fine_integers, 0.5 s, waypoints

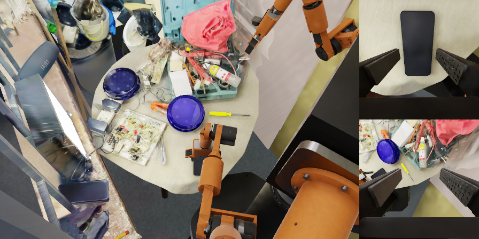R 372 -407 345, 24 0 -97, 0 -100 0, 73. L 329 -42 29, 7 -12 -99, -83 -56 1, 70. Camera 97 430 1202, 31 -42 -86, -81 -59 0
37247,-40691,34450,-31151,11,-3733,7260,32942,-4189,2907,26990,-14419,1832,6956

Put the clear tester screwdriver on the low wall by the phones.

37235,-40684,34444,-31153,7,-3727,7260,34168,-5033,6202,27357,-12738,2997,4996
